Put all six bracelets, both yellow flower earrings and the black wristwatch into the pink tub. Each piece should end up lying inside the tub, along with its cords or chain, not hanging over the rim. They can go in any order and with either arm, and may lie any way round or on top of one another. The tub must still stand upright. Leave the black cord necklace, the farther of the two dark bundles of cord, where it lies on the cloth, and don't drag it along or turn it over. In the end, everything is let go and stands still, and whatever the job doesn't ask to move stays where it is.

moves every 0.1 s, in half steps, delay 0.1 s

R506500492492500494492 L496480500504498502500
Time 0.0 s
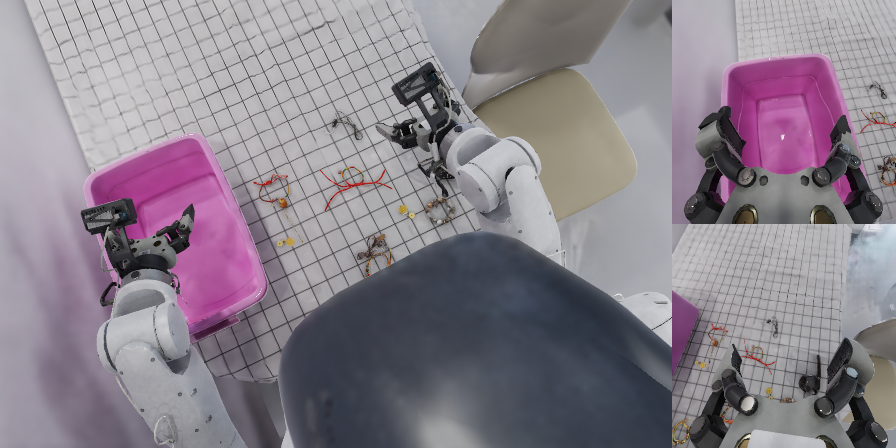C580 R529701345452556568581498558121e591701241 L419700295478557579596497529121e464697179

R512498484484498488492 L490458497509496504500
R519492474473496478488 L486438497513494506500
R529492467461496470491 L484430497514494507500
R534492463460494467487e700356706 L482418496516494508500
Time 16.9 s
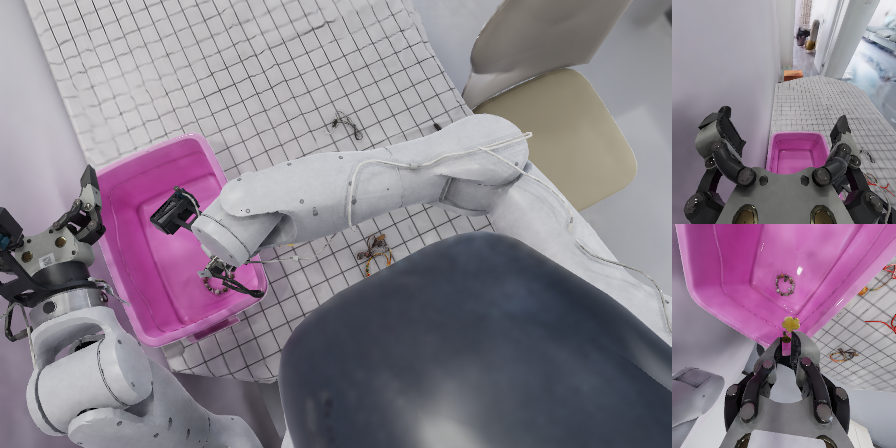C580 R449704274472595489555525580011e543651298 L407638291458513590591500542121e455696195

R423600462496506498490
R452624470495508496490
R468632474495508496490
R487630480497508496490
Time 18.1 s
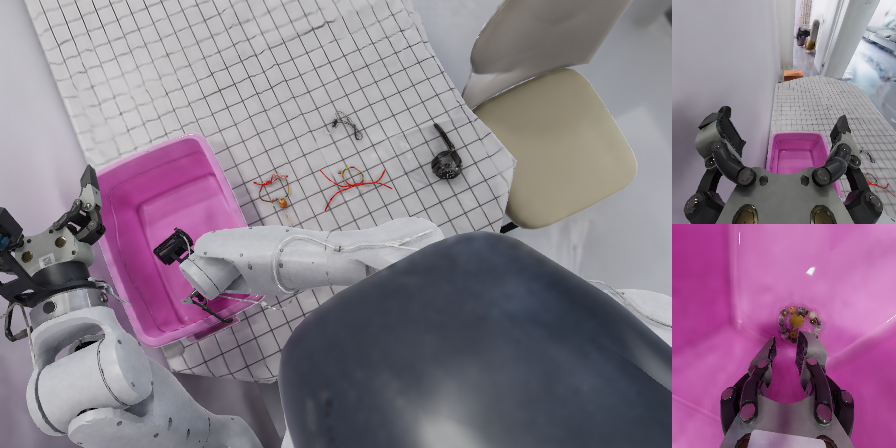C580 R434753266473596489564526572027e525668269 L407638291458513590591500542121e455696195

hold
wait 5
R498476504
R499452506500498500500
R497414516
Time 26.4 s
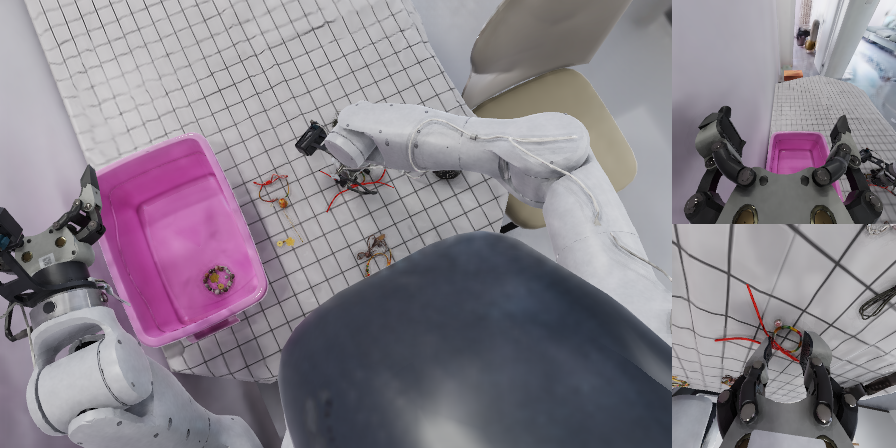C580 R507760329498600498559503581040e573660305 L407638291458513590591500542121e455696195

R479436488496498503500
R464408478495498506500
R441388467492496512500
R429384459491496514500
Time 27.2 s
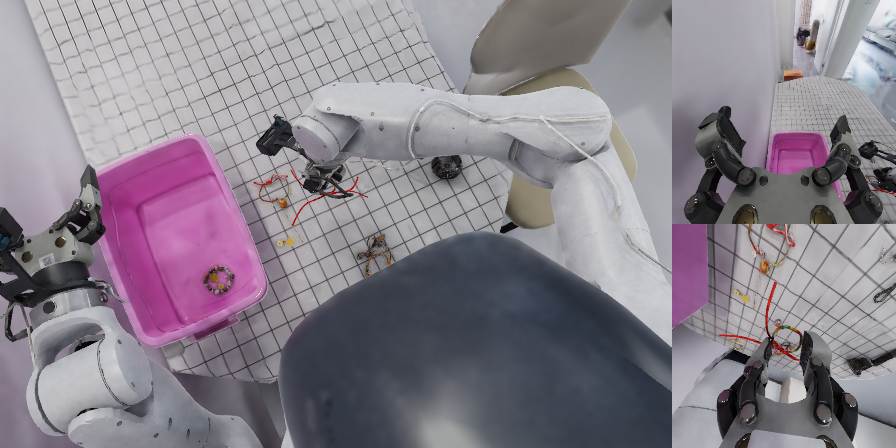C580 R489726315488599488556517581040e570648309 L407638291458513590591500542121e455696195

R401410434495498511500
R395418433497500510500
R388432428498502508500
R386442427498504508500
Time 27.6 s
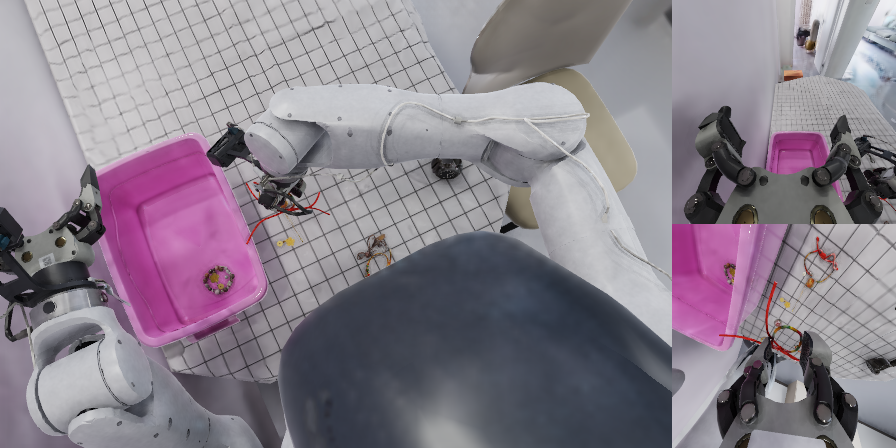C580 R469710302482597485555523580040e558644307 L407638291458513590591500542121e455696195

R383458421501502507500
R379468419504502506500
R381492416505500504500
R385512417505498507500
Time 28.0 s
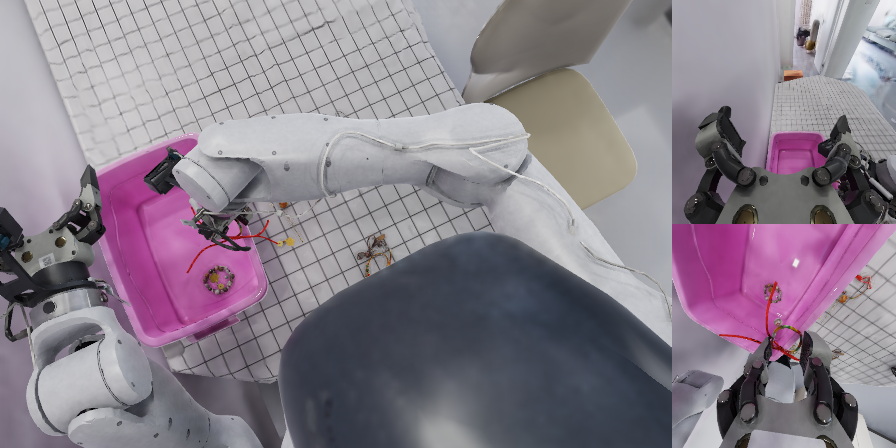C580 R447703288477596487557524579040e539642298 L407638291458513590591500542121e455696195

R417560429508494506500
R447598439511488505500
R482626455510486503500
R501634465510486503500
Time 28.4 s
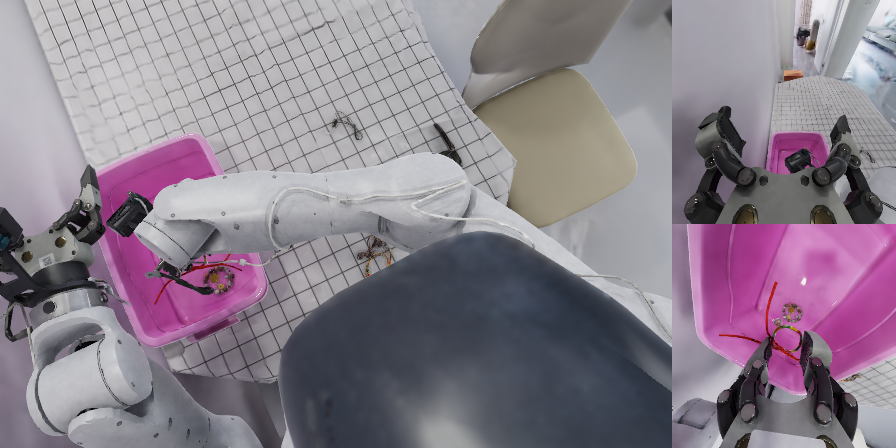C580 R431716277473596493551521583040e526648285 L407638291458513590591500542121e455696195

R512632475510486503500
R513628477511486501500
R509602482509488500500
R507578481505490498500
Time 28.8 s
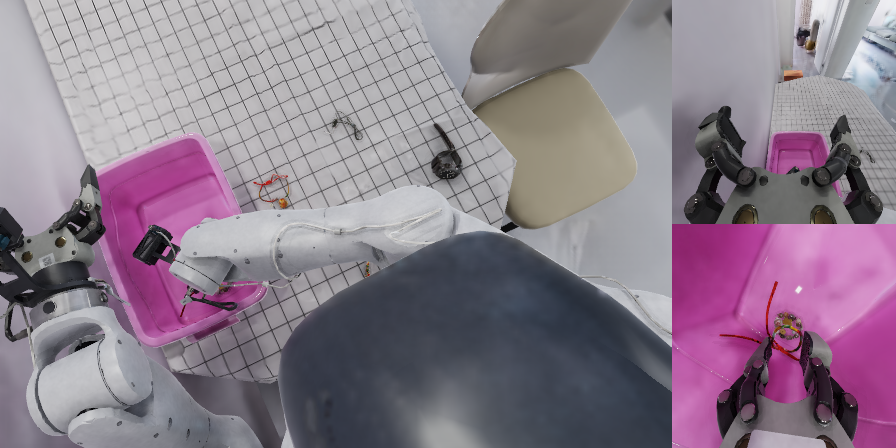C580 R432742273471596498542514590040e525659278 L407638291458513590591500542121e455696195

R502546487503494499518
R502528492503496499518
R497510496502498501513e500512487
R499502497e502510492
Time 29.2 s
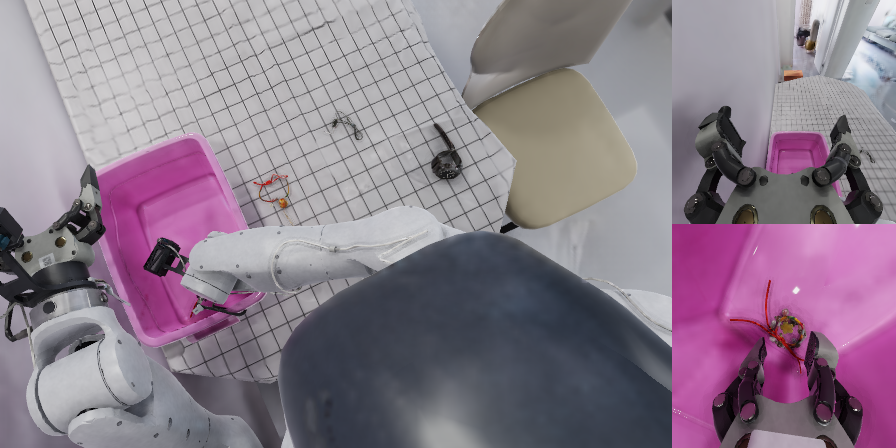C580 R433751271472596500538511592056e524663272 L407638291458513590591500542121e455696195

R499500493
hold
hold
hold
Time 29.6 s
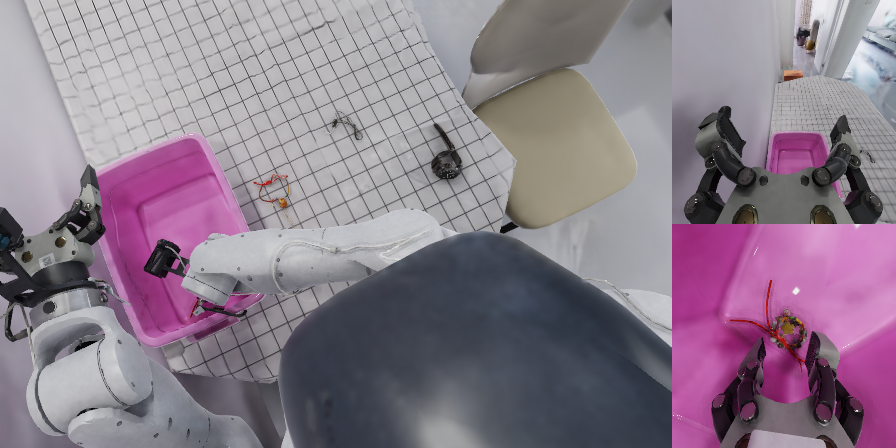C580 R433751271472596500538512592057e524664272 L407638291458513590591500542121e455696195

hold
R500476504498502499500
R499452506497504501500
R496412509
R497386510499500506500
R499366506501494507500
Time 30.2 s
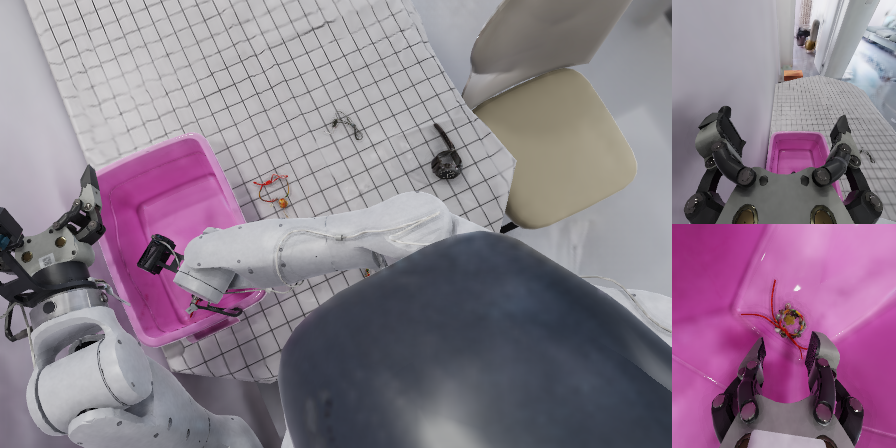C580 R433739271472596498540513591057e526660278 L407638291458513590591500542121e455696195

R510364503505490504500
R529368496505486503500e529454554
R546374493506482501500e538456554
R579404494503484499494
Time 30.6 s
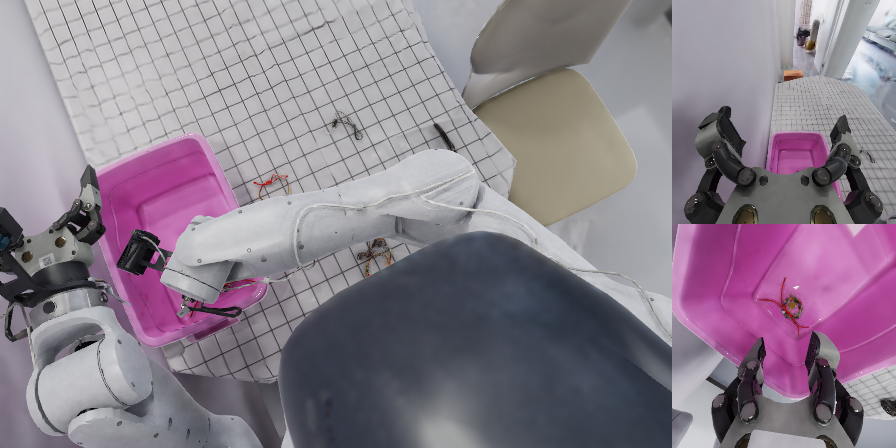C580 R438714270471596498532512594057e532651290 L407638291458513590591500542121e455696195

R603428499504486497494
R624470507503490495491
R630494512501494494494
R631526515498498490490e599488548
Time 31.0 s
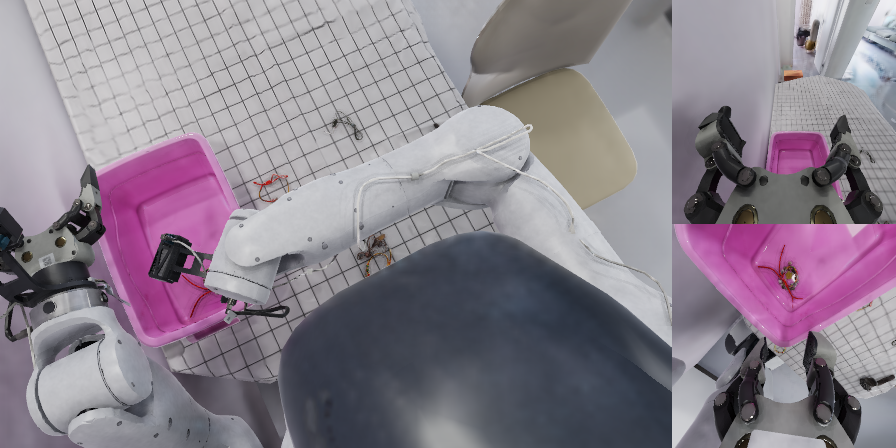C580 R458702268473596496524510597050e546645301 L407638291458513590591500542121e455696195

R630544516498500490493e600492537
R621562521501500489490
R616572517500502491493
R608586510499502488490
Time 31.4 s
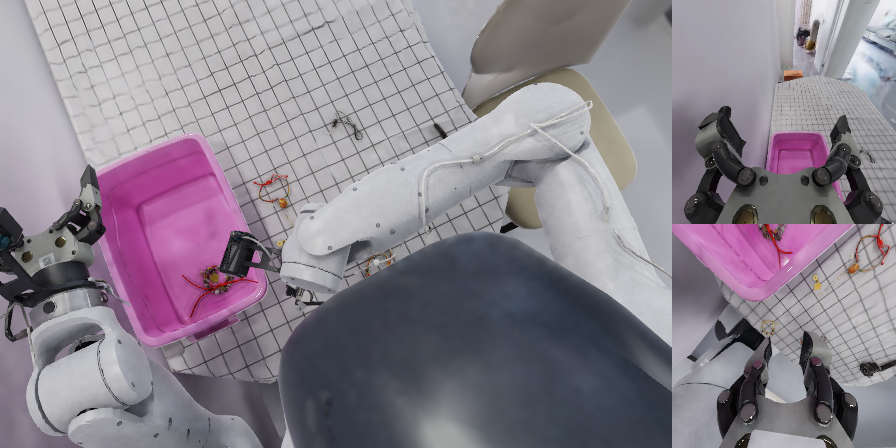C580 R483711271479598496524509597038e565646308 L407638291458513590591500542121e455696195

R605596509500502487493
R596602504500502487500
R595606502500500487500
R585604499499500484500
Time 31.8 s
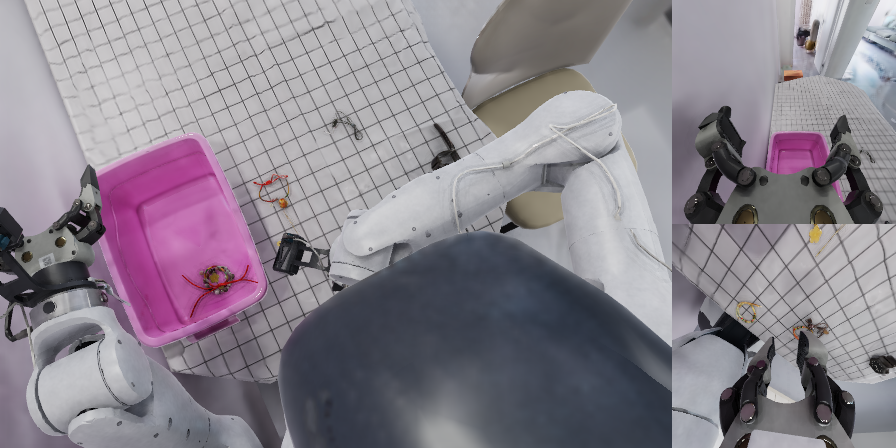C580 R502730273487599497525507597031e578652308 L407638291458513590591500542121e455696195

R580602496499500484500
R559584498500500487500
R549568495499500488500
R528544498501498494500e513528486
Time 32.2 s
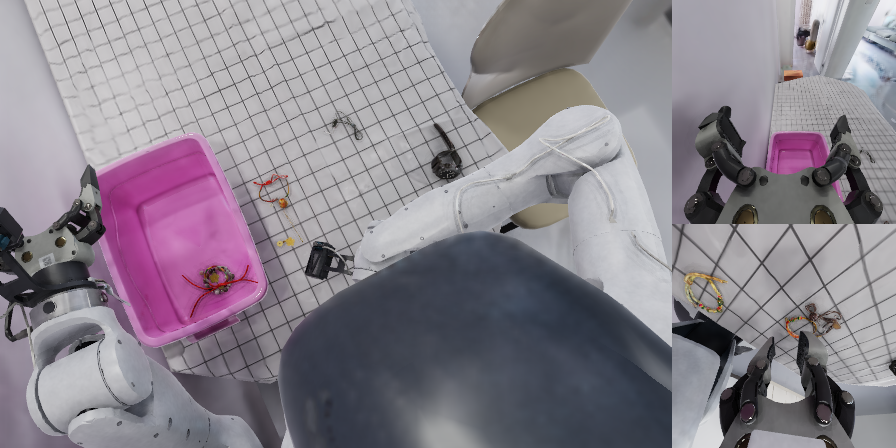C580 R515748273496600496525504597030e584658306 L407638291458513590591500542121e455696195

R519528498e512524488
R509512495
R504504500
hold
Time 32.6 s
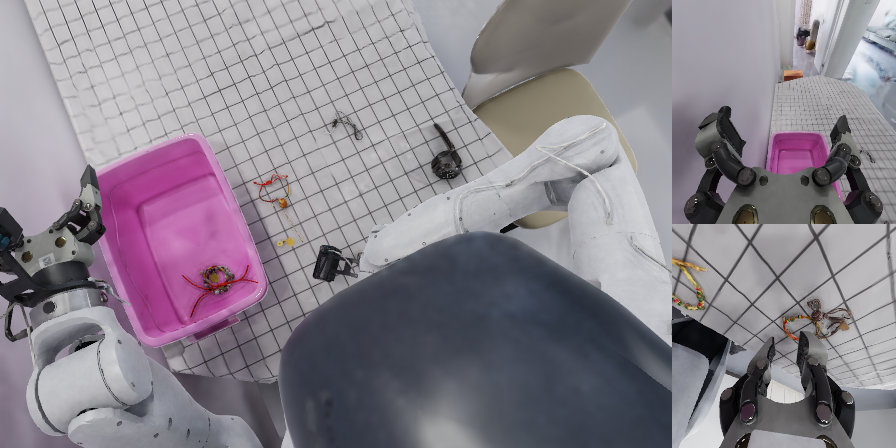C580 R518753273499600497524504597030e585661304 L407638291458513590591500542121e455696195

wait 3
R499518497500498500500
R497534496500496500500
R500532496
R500524496
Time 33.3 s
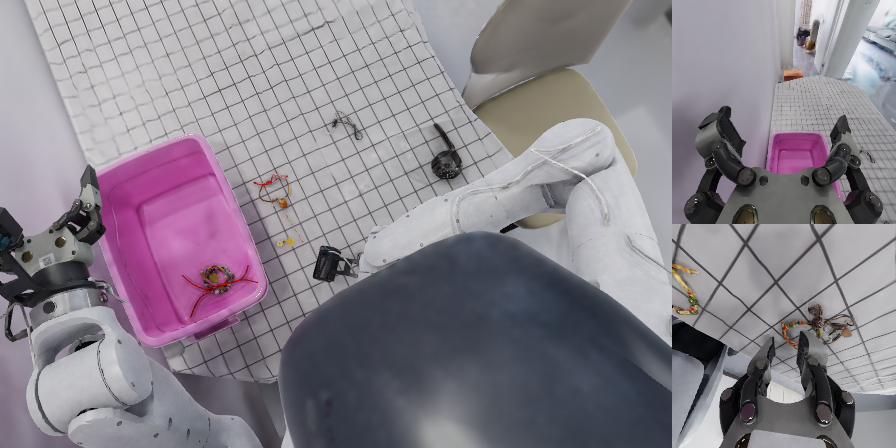C580 R518756273498600497523503597030e585663303 L407638291458513590591500542121e455696195

R499514497
R501508498
R500504500500500500470
R500506500501500498470
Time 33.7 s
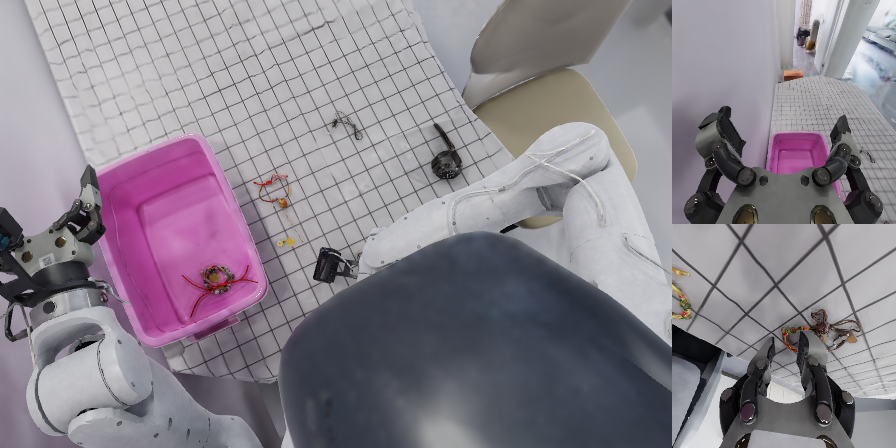C580 R518759273499600497523503597024e584664303 L407638291458513590591500542121e455696195

R499504497501500498482
R503504499498500499494
R503504499498498499495
R503504499500500500495
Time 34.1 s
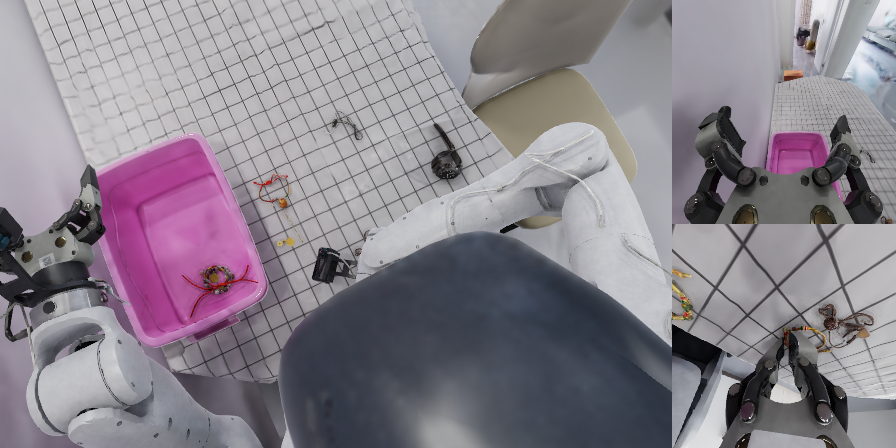C580 R518759273499600497523504597005e584664303 L407638291458513590591500542121e455696195

R503504499
R503504499
R503504499
R503504499
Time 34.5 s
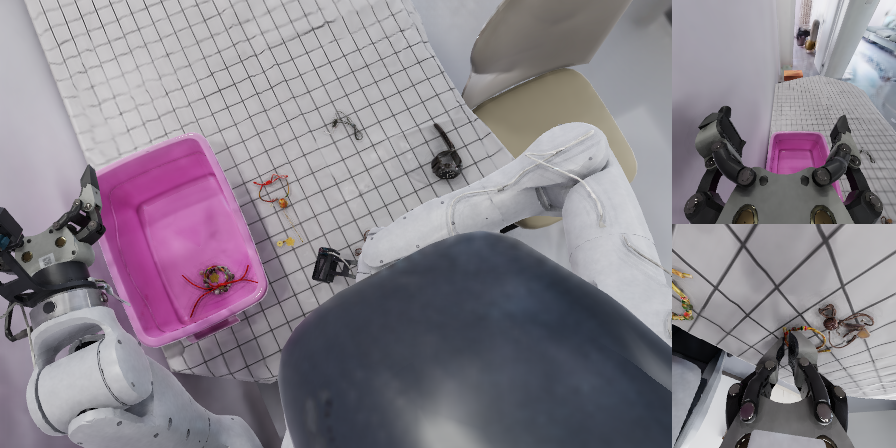C580 R518759273499600496523504597005e584664303 L407638291458513590591500542121e455696195

R501492498
R501480498
R487446498499502502500
R472418502499502506500
R447396503498504513500
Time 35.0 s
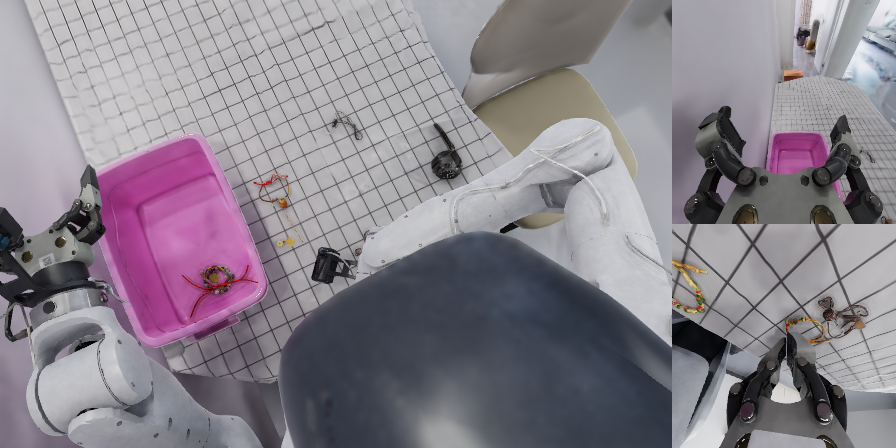C580 R517752272498600496523505597000e584662304 L407638291458513590591500542121e455696195

R500500500500500500500
R500500500500500500500
R509494491
R486480502
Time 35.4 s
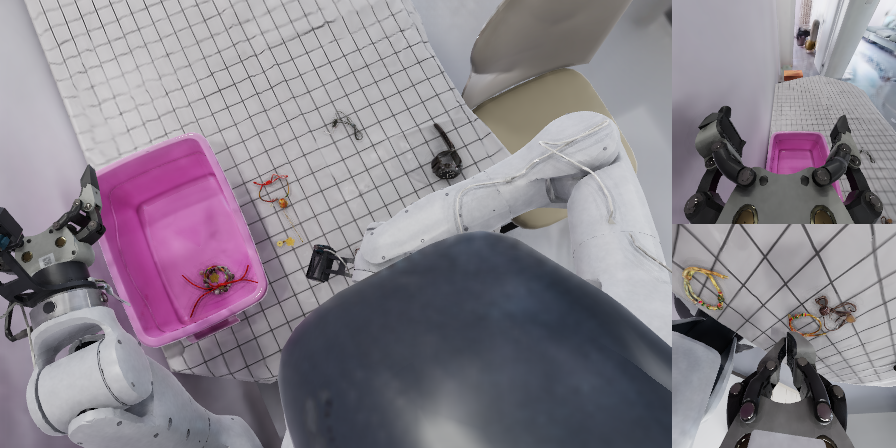C580 R515748271497600495525506597000e584660305 L407638291458513590591500542121e455696195

hold
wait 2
R508500502501492498530
R516502503502484496530
R520524505504478495522
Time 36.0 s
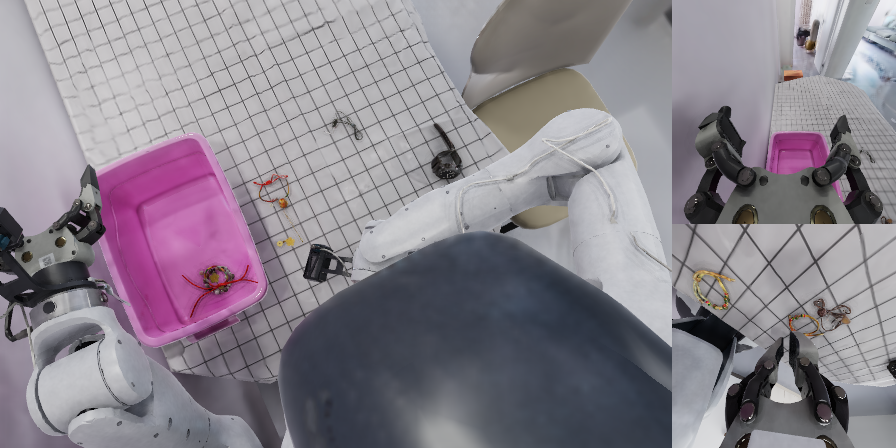C580 R514745272496600495521506598015e584659305 L407638291458513590591500542121e455696195

R522542506504474497506
R519540502502478496500
R515532501502486496500
R506518501501492498500
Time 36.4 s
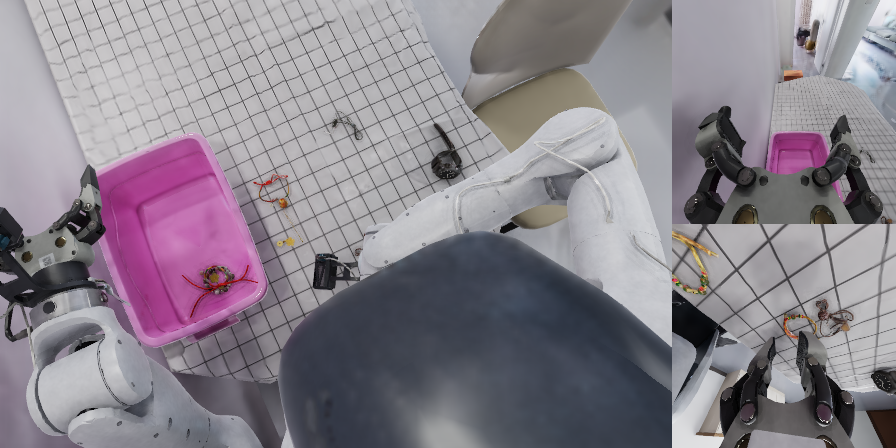C580 R518751273499600497506503600029e583658306 L407638291458513590591500542121e455696195

R503508499
hold
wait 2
R499518497
R500534496500502500500
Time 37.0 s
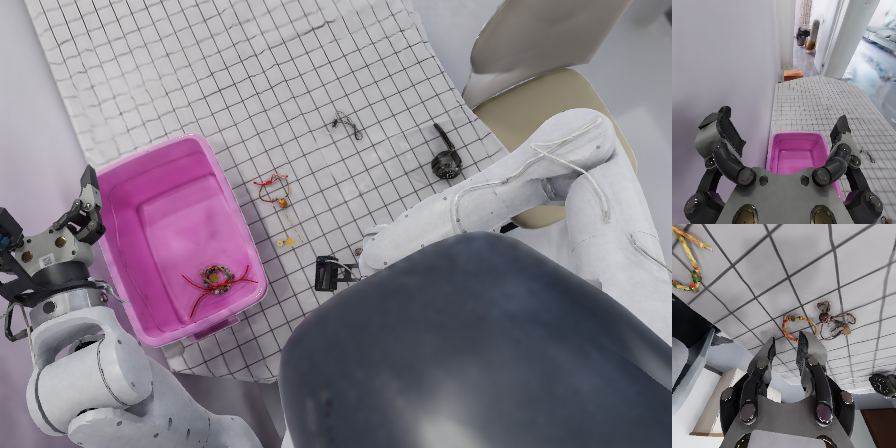C580 R518753273500600497503503600029e583659305 L407638291458513590591500542121e455696195

R503534495
R502524496
R501514498
R501508498
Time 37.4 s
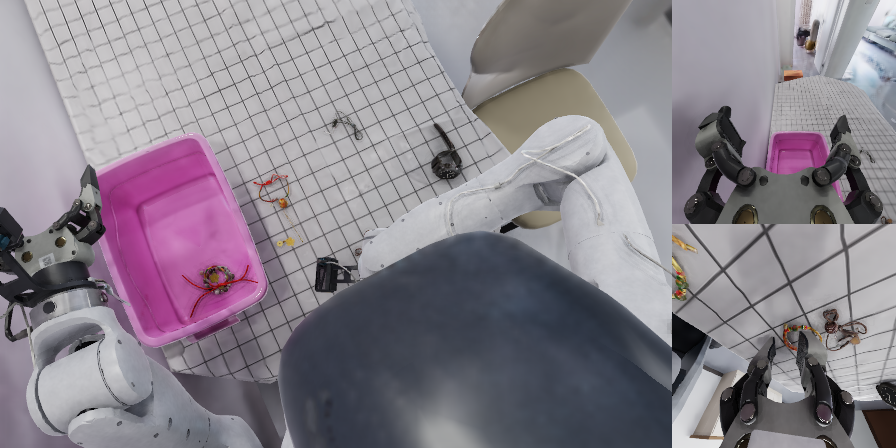C580 R518758273500600497504503600029e582661304 L407638291458513590591500542121e455696195

R501506498500500500470
R500506500499500502470
R500504500499500502482
R503502499498500499493
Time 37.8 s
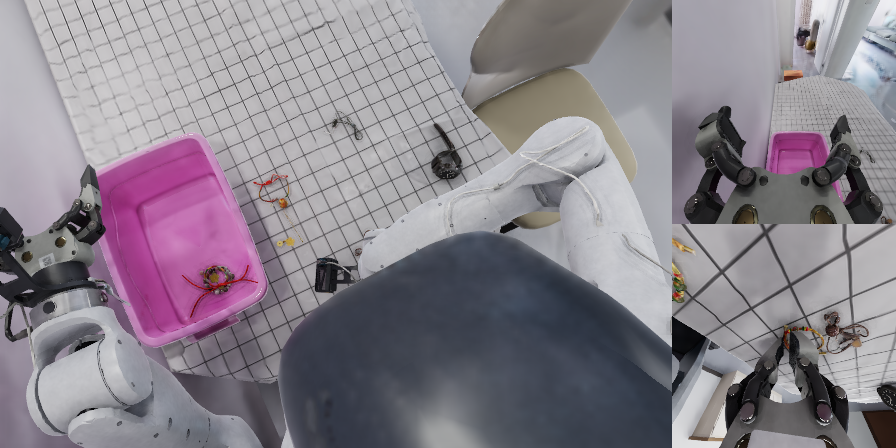C580 R518760273499600497504503600007e582662304 L407638291458513590591500542121e455696195

R503502499498500499494
R503502499500500500494
hold
hold
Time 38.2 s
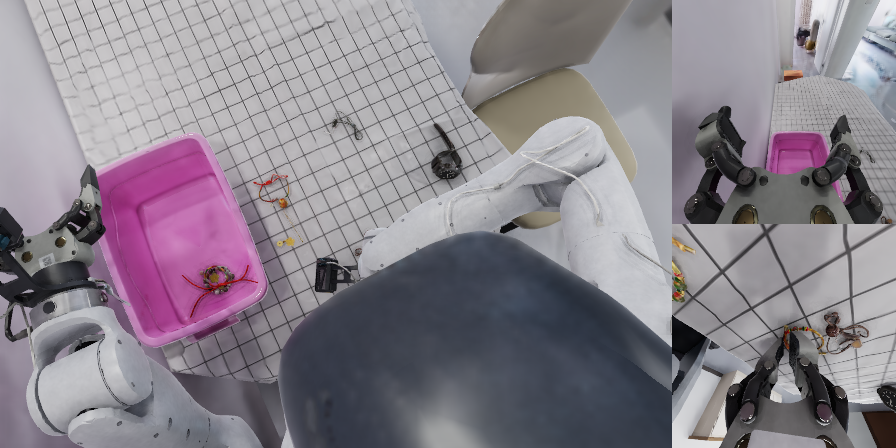C580 R518760273499600497504503600007e582662304 L407638291458513590591500542121e455696195

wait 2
R501490498
R498478499
R486444502498504504494
R473416505498506508494
R450392507500510513494
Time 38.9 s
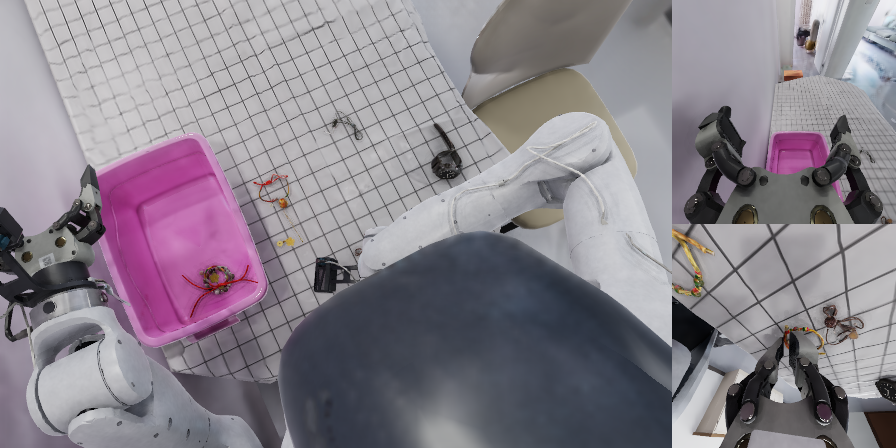C580 R517753272498600495505505600007e582659305 L407638291458513590591500542121e455696195

R436384504498512517494
R419384503498512519494
R415390501497512516494
R404396496497510514494
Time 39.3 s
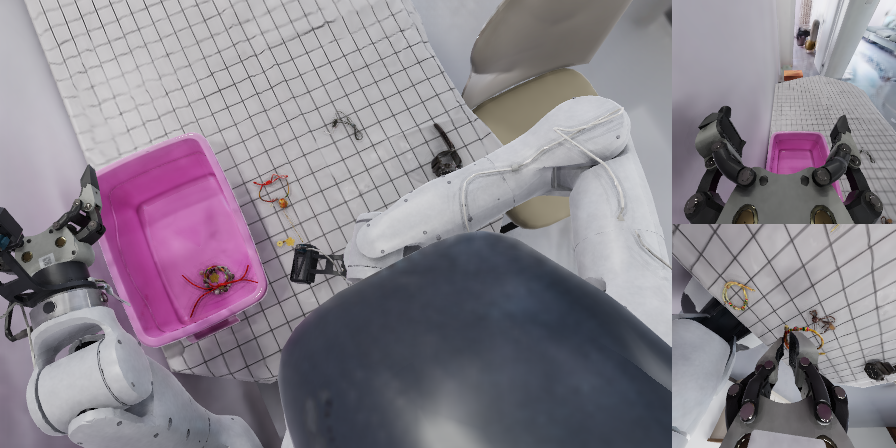C580 R505731272488599494514508599007e581653308 L407638291458513590591500542121e455696195

R399400493498508513494
R389408491498506513494
R384416488497506510494
R379430484497506510494
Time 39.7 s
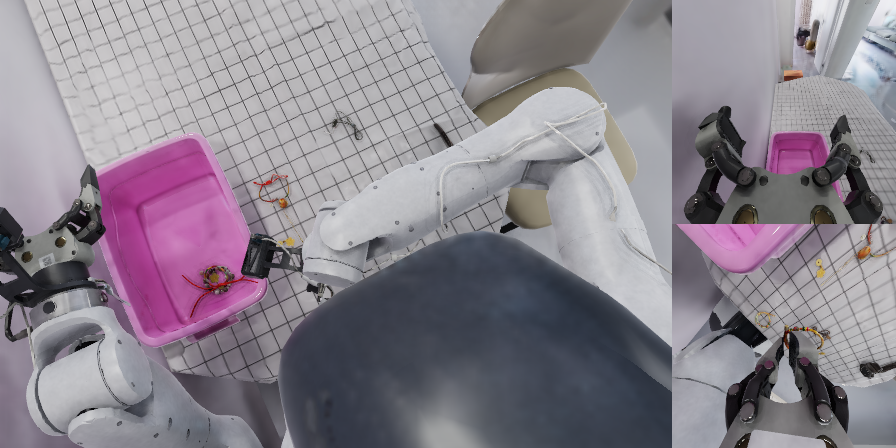C580 R488714271481598493519511598007e570649308 L407638291458513590591500542121e455696195

R374438481497506510494
R371452477498506508494e396468467
R366464477498508508494e394468457
R366492484497512507494
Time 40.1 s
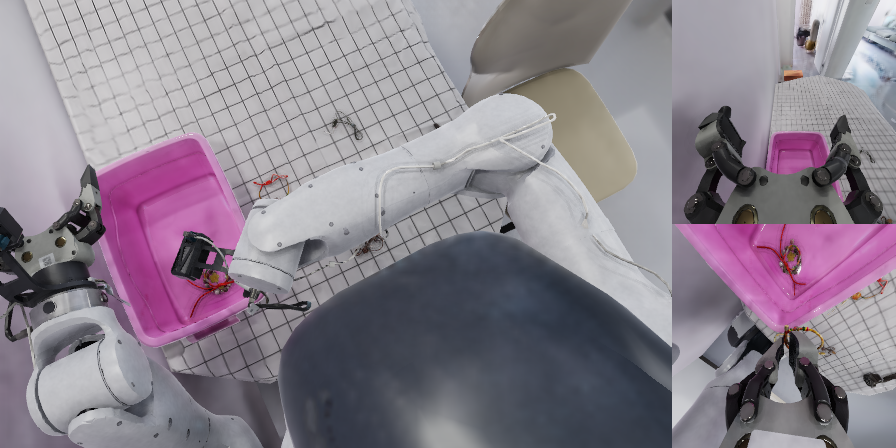C580 R463703268475596491523515596007e550644304 L407638291458513590591500542121e455696195

R369516485493514505494
R396560490488520503494
R419594496484526501494
R454622498482528496494
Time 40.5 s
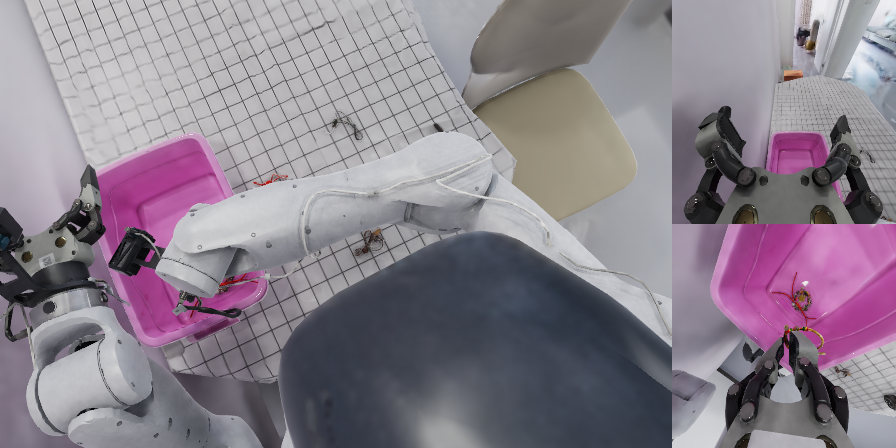C580 R436708267469595490535521591006e532648291 L407638291458513590591500542121e455696195

R473632496483528494494
R488628488487524494494
R498620481489520495494
R501594476491514496494
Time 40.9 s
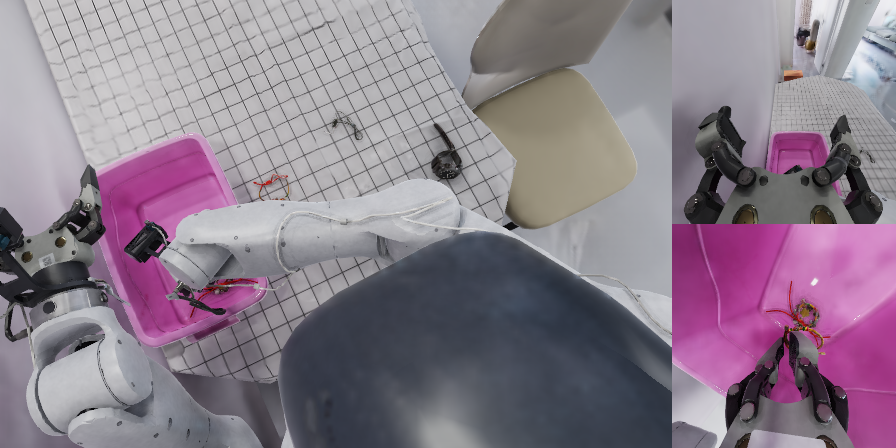C580 R431733267469594486552529581006e527660279 L407638291458513590591500542121e455696195

R504574478494510495494
R501544480496506498522
R501528485498504499522e498518477
R501512494500502500517
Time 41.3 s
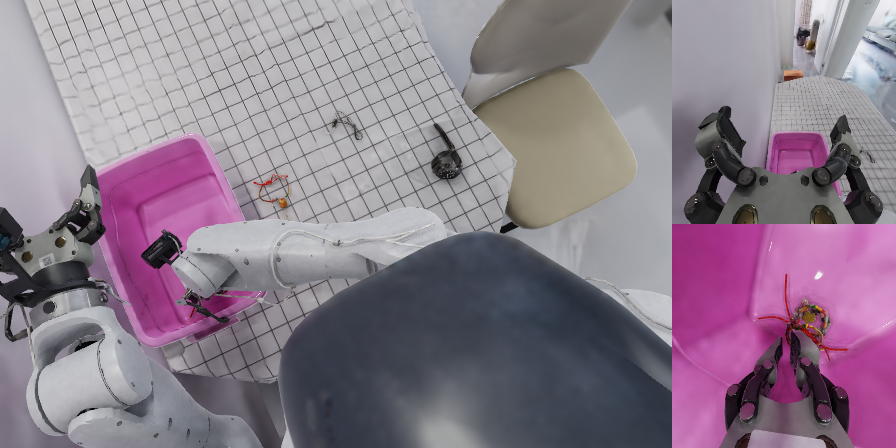C580 R431746265470594486557530576017e525665272 L407638291458513590591500542121e455696195

R500502491
R499498497
hold
hold
